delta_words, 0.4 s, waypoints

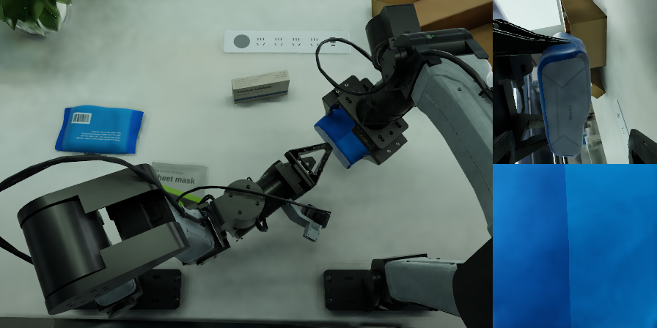R 173 587 258, -16 99 6, 61 14 -78, 91. L 112 592 213, 78 10 62, -18 98 6, 76. Camera 717, -1 95 32, 100 1 0

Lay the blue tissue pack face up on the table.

R right 0 close 41 L right 46 down 8 away 36 tipnear 1 cw 1 open 1
